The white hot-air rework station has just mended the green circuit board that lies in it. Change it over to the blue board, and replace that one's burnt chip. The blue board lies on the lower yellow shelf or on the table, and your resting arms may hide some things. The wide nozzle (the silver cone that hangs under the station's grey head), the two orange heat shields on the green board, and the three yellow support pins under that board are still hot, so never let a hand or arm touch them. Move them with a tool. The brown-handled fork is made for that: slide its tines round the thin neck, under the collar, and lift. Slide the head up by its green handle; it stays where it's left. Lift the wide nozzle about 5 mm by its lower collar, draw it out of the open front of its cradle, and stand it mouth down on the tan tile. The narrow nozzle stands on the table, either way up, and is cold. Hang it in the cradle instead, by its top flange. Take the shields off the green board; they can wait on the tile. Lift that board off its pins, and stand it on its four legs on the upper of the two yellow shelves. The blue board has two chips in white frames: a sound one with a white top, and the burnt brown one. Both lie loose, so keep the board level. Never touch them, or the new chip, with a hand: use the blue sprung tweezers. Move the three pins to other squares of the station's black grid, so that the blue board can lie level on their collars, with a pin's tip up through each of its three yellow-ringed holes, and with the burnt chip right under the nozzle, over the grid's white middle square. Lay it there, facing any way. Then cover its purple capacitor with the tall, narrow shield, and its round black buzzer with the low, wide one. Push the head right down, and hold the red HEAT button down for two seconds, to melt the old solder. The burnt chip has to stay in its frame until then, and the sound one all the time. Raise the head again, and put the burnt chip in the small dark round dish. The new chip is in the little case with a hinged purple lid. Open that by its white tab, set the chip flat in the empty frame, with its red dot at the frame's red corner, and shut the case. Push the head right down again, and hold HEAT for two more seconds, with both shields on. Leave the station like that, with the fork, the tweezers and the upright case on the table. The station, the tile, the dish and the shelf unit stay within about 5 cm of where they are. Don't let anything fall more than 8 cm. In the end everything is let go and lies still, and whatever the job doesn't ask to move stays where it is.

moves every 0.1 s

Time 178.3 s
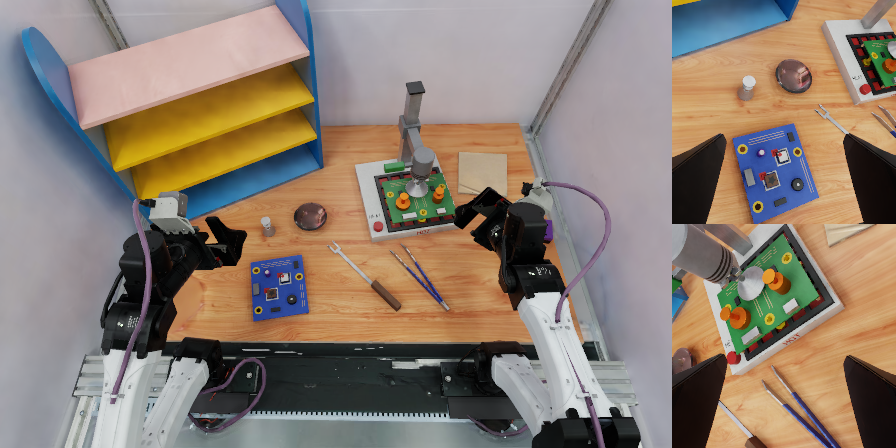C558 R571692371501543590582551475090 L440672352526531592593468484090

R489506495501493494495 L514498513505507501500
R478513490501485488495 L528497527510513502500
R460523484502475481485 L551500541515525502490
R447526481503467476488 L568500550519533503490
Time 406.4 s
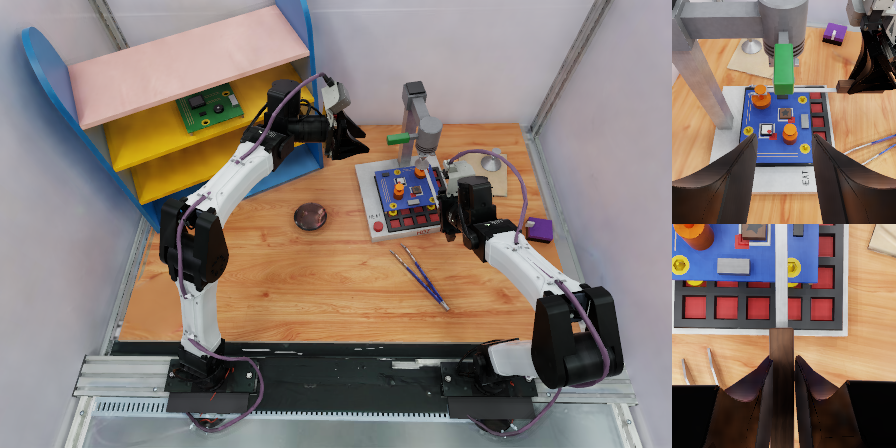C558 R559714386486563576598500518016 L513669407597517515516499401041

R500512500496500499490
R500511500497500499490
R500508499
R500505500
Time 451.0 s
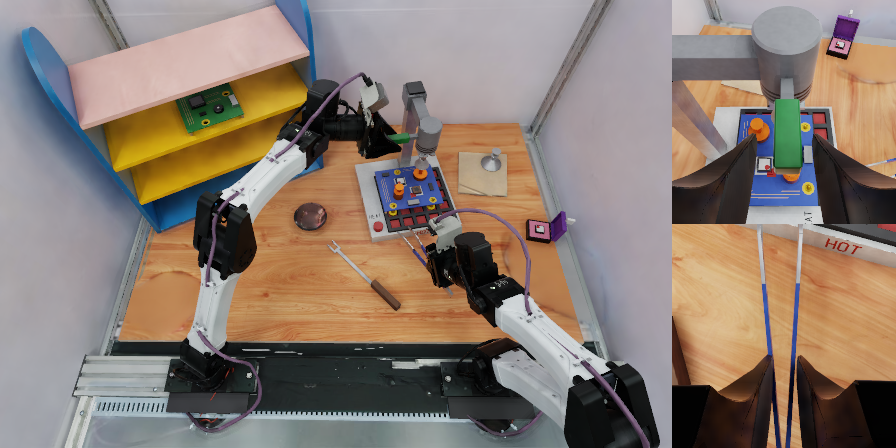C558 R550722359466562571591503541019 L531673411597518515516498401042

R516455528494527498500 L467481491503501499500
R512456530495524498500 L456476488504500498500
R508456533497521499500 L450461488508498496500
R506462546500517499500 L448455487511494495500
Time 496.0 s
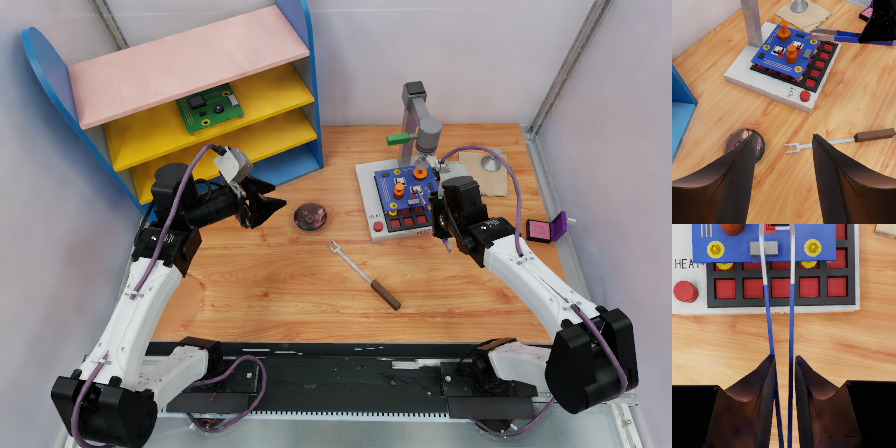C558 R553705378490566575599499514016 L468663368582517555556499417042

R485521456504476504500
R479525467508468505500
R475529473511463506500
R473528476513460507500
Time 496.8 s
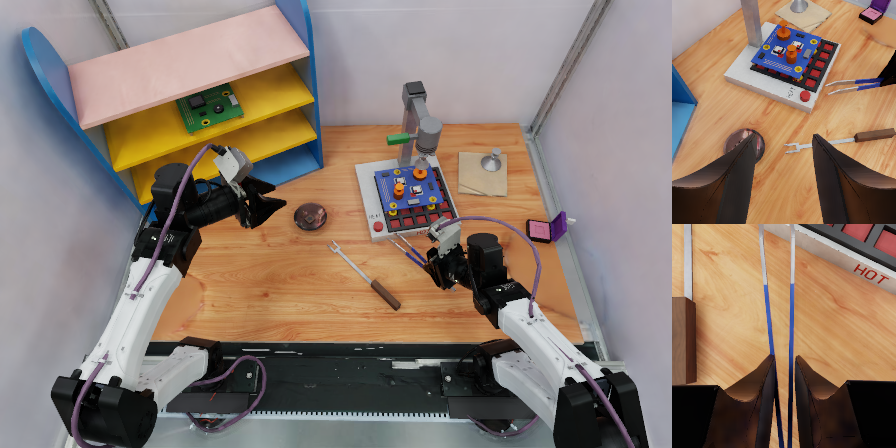C558 R547723357447554565578502562016 L468663368582517555556499417042

R489536494506486503500
R492533498505491503500
R494521500504494503500
R494509501505496503500
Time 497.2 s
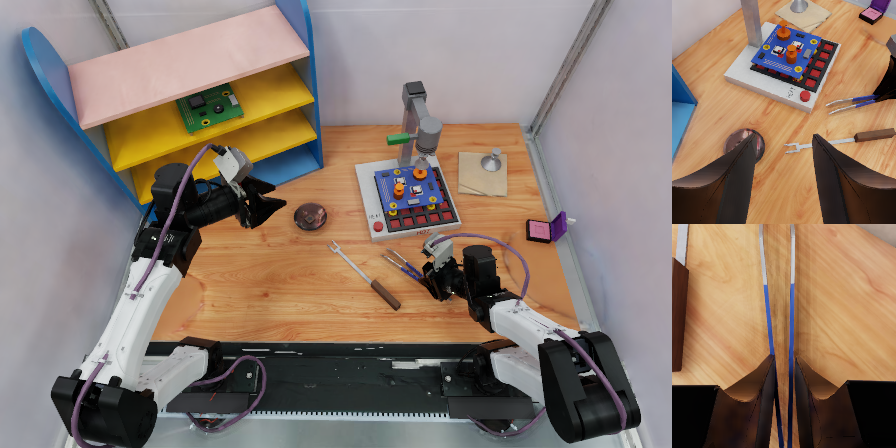C558 R545736354441555559572503569016 L468663368582517555556499417042

R494497503507497503500
R495497501505497503500
R496502496502497502500
R497505494
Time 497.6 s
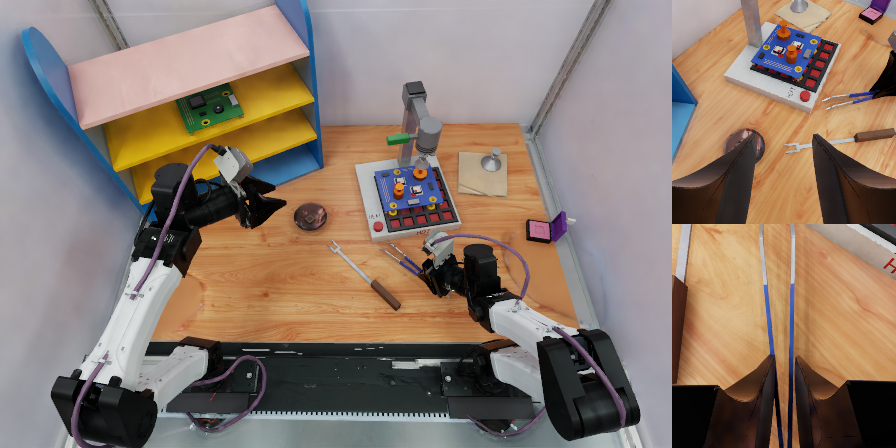C558 R545734357440551562572500570016 L468663368582517555556499417042

R497506493
R498506494
R498503496
hold
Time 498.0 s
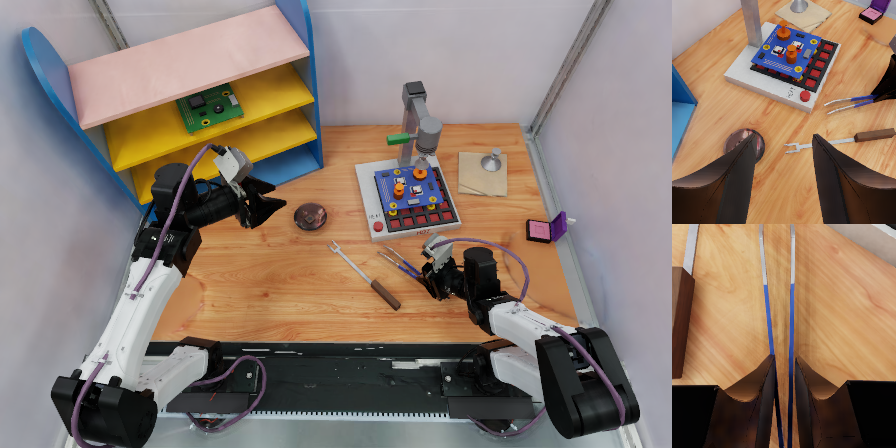C558 R544735355438550560570501571016 L468663368582517555556499417042

hold
hold
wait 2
R500502502501501500500
R500502504503500501500
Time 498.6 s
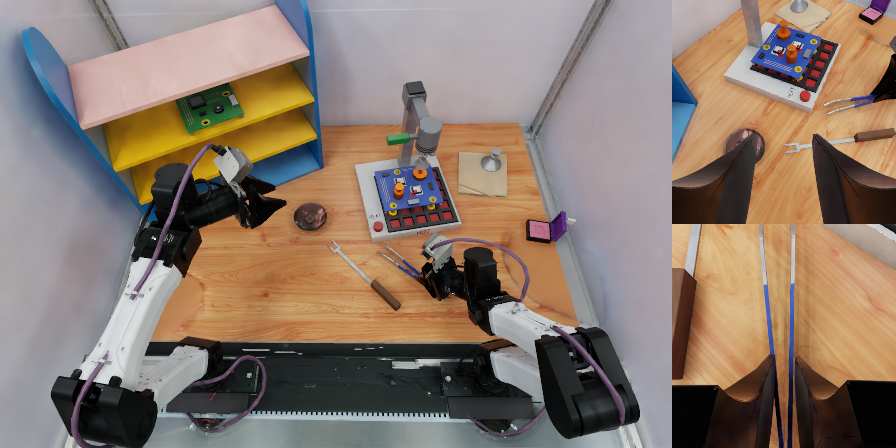C558 R544735355438550560570501571016 L468663368582517555556499417042

R500506504
R500509503
R500509502501500500500
R500508500500500500500
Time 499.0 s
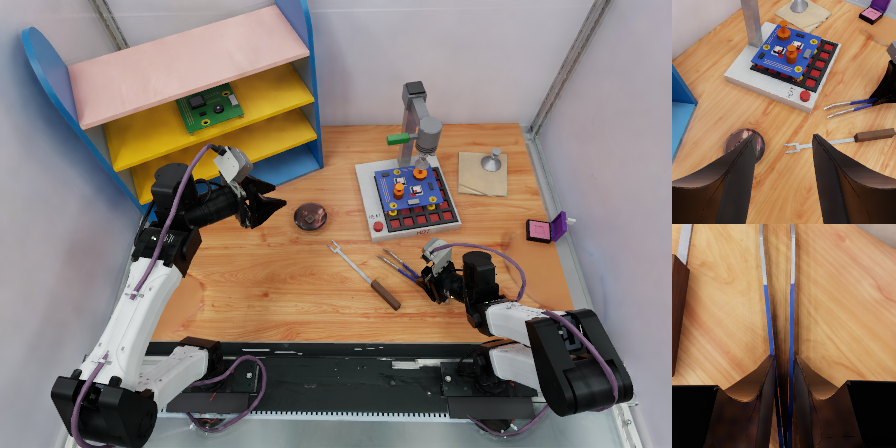C558 R544739354438550560570502571016 L468663368582517555556499417042

R500503501
hold
R500501500499500499520
R500502500499500499520
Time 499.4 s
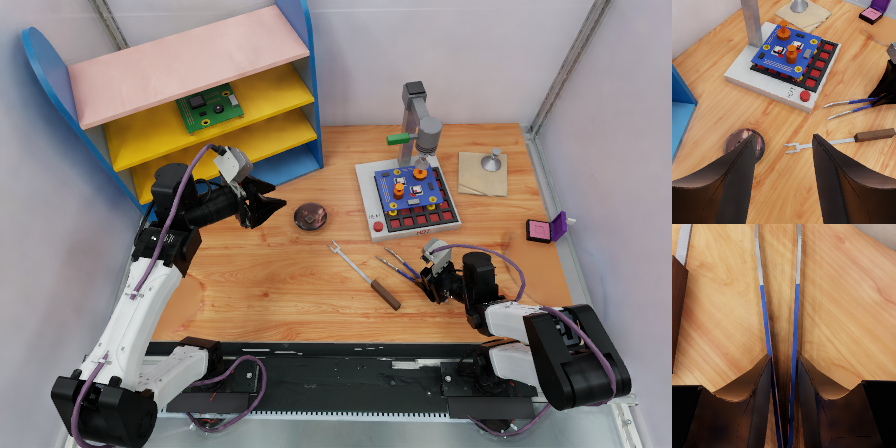C558 R544739355437549560570501572028 L468663368582517555556499417042

R500502500499501499514
hold
R501489499497501499500
R502476497495501499500
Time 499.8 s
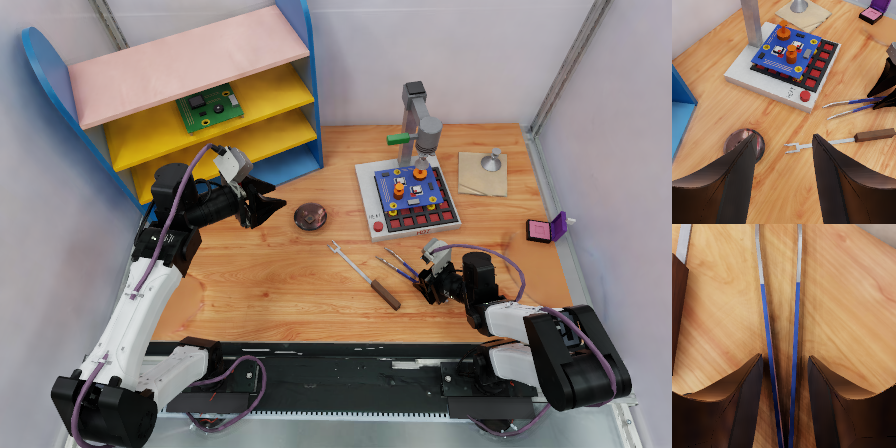C558 R544739354437550560570502572036 L468663368582517555556499417042

R509462500497504499500
R515453504499506500500
R536464506499515499500
R555477507497522500500
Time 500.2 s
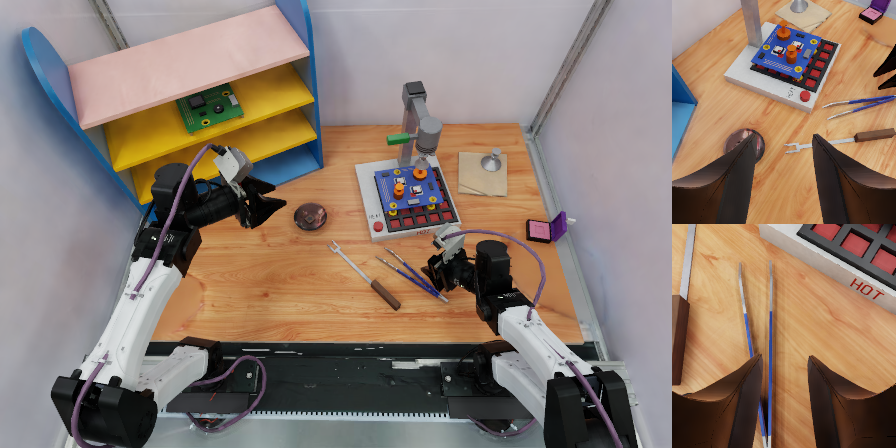C558 R550724358443545569577498564036 L468663368582517555556499417042

R572484510498528500508
R580481514500531500507
R582479517501532501509
R582478520502533502500
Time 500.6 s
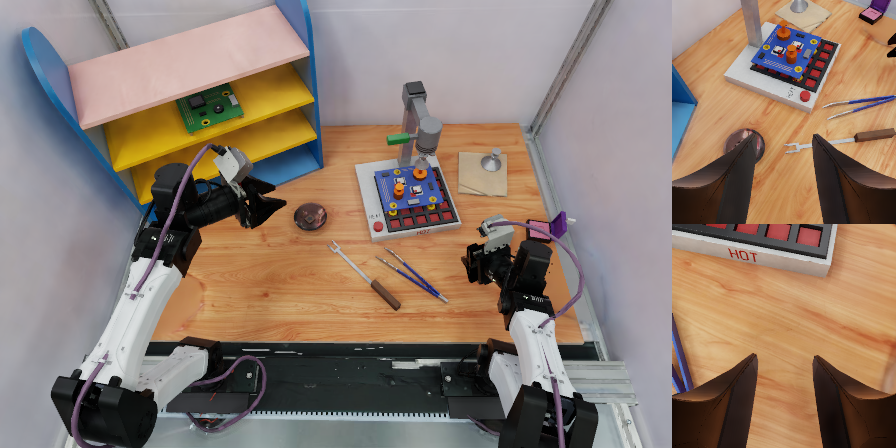C558 R573721362469546583593498536043 L468663368582517555556499417042

R586477520503534502506
R590477520503537502500
R593472520505539500506
R594467520507540499500
